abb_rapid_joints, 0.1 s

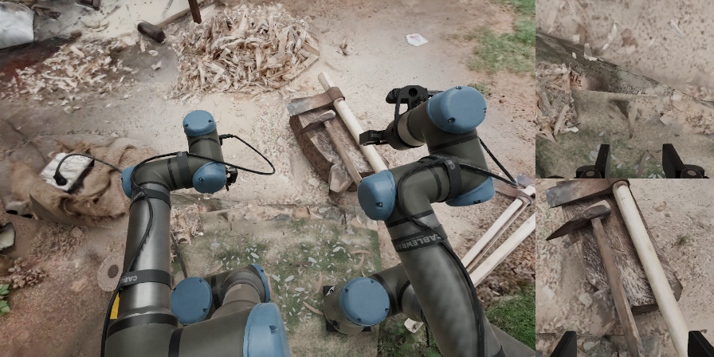R joints -72 -54 -113 -77 83 16, 376 -285 429, 47 0 -88, 0 -100 0, 88. L joints -75 -69 -124 -79 91 1, 341 186 226, -3 0 -100, 24 -97 0, 47. Camera -82 12 1035, 50 2 -87, 1 -100 -2
T_ROB_R: MoveAbsJ [-72.3,-54.3,-113.4,-76.6,82.8,15.7], vmax, fine, tool0;
T_ROB_R: g_MoveTo 87.6;
T_ROB_L: MoveAbsJ [-75.0,-69.1,-124.4,-79.3,90.8,0.9], vmax, fine, tool0;
T_ROB_L: g_MoveTo 46.7;

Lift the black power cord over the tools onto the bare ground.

T_ROB_L: MoveAbsJ [-62.1,-61.2,-131.8,-79.9,91.7,13.7], vmax, fine, tool0;
T_ROB_L: g_MoveTo 42.1;
